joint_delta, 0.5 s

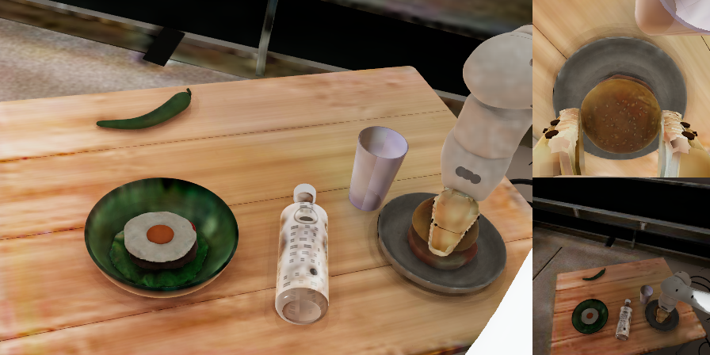R joints -34 54 59 87 -46 66 -22, 474 -248 50, 1 1 -100, 84 -55 0, 93. Camera -110 220 704, 71 -24 -67, -20 -97 13

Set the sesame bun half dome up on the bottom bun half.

R504516494503487489511513
